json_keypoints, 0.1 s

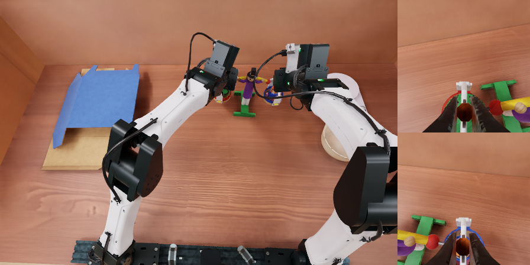R 538 -224 189, 76 8 -65, 11 -99 1, 13. L 553 -36 183, 74 -19 -65, -25 -97 0, 13. Camera 49 6 752, 44 5 -90, 3 -100 -4
{"right": {"points": [447.6, -232.8, 266.7, 536.6, -207.4, 188.6, 540.0, -239.8, 188.8]}, "left": {"points": [464.9, -13.4, 261.3, 549.2, -51.4, 183.0, 557.3, -19.8, 183.2]}}

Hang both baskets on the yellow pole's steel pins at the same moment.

{"right": {"points": [447.6, -232.8, 266.7, 537.2, -213.7, 188.6, 539.3, -233.5, 188.8]}, "left": {"points": [465.1, -12.3, 263.4, 550.8, -44.3, 185.1, 555.7, -24.9, 185.2]}}
